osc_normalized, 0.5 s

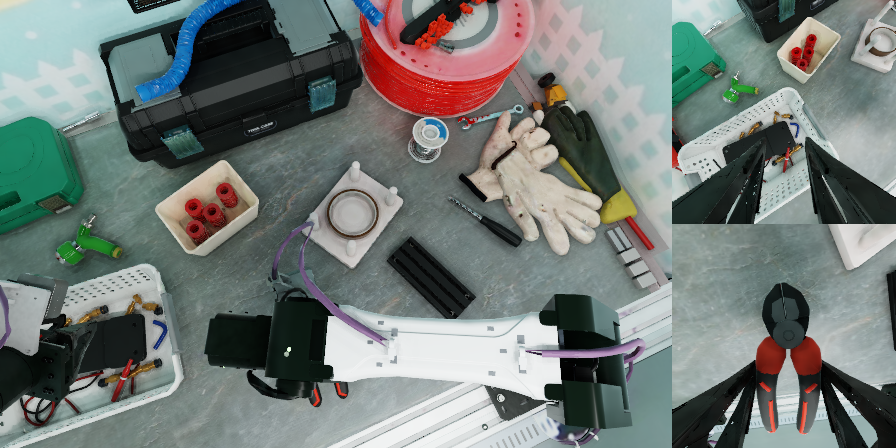R 193 23 96, 9 -5 -99, -9 -100 4, 61. L 317 290 201, 47 -33 -82, -57 -82 0, 40. Camera 142 11 753, 29 -13 -95, -39 -92 0

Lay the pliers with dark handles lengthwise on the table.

[0.029, 0.443, -0.071, 0.083, 0.018, 0.132, 0.56, 0.000, 0.000, 0.000, 0.000, 0.000, 0.000, 0.14]
